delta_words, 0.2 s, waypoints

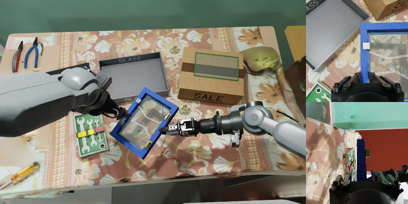R 37 769 231, -97 24 -5, -24 -97 -4, 46. L -97 783 299, 32 94 14, 78 -17 -60, 18. Camera 916, 0 91 41, 100 0 0

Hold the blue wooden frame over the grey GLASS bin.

R left 7 down 3 near 1 tipaway 0 close 1 L right 0 close 18
